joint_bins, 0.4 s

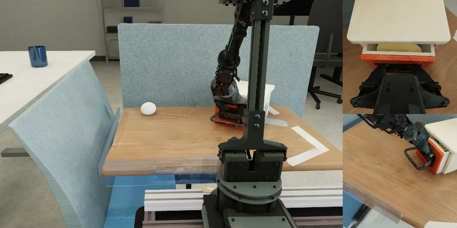R joints 0 10 36 -76 20 98, 357 -56 68, 57 -35 -75, -52 -86 0, 50. Camera -373 133 349, 93 -2 -38, -2 -100 0

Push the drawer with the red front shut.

122 139 112 141 126 109 228
